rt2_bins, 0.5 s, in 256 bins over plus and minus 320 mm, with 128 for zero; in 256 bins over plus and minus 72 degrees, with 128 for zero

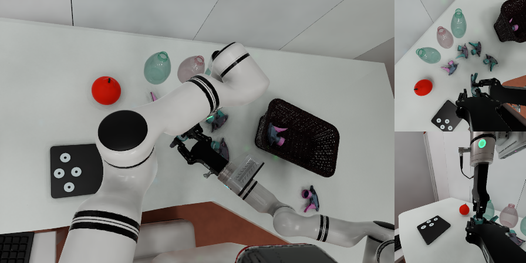R 332 -27 145, 71 64 -31, 67 -74 0, 31. L 351 -13 170, -1 0 -100, -74 -67 1, 33. Camera 158 207 861, 24 -35 -91, -10 -94 34

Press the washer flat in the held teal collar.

0 128 128 128 128 128 128 255 128 128 124 128 128 128 122
